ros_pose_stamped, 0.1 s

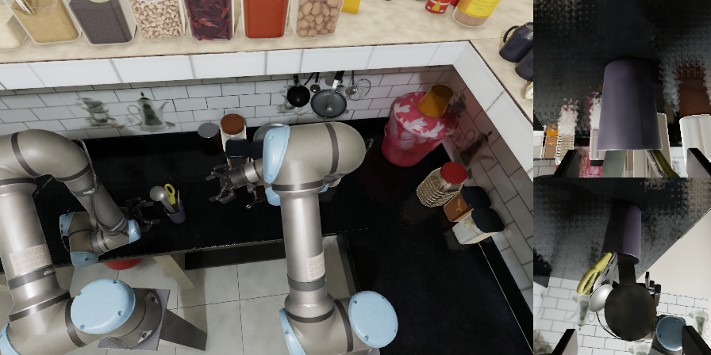R 464 175 227, -21 88 -42, -95 -29 -14, 88. L 408 396 117, 43 -76 -48, 87 49 0, 87. Camera -103 -50 1199, 55 0 -84, 4 -100 3
right_pose: {position: {x: 0.4640, y: 0.1751, z: 0.2270}, orientation: {x: -0.700, y: 0.470, z: 0.393, w: 0.366}}
right_gripper: {position: 0.0876}
left_pose: {position: {x: 0.4084, y: 0.3957, z: 0.1166}, orientation: {x: 0.433, y: 0.745, z: -0.256, w: 0.438}}
left_gripper: {position: 0.0871}

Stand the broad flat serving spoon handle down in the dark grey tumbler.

right_pose: {position: {x: 0.4639, y: 0.1751, z: 0.2269}, orientation: {x: -0.701, y: 0.469, z: 0.393, w: 0.366}}
left_pose: {position: {x: 0.3972, y: 0.4148, z: 0.1334}, orientation: {x: 0.433, y: 0.745, z: -0.255, w: 0.439}}
left_gripper: {position: 0.0873}
